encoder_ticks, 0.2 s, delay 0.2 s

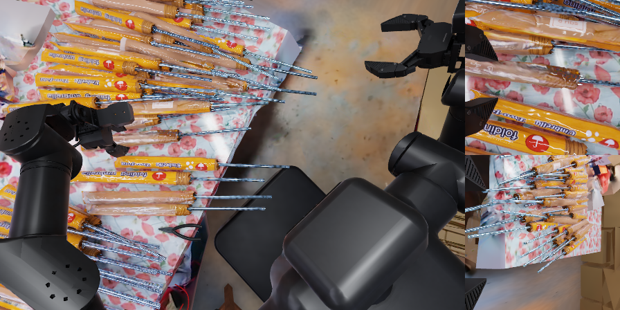R joints 26 -21 -76 -154 1 74 96, 265 -453 258, 75 29 -59, 37 -93 1, 108. L joints 66 154 42 -65 36 -6 -64, 563 186 122, 3 -8 -100, -86 51 -6, 51. Camera 218 63 897, 11 -11 -99, -68 -73 0
2340,1810,1181,294,2062,2895,3138,108,2794,3803,2529,1303,2462,1979,1321,51

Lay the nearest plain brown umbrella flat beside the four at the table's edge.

2340,1810,1181,294,2062,2895,3138,108,2878,3901,2543,1455,2426,1906,1279,51
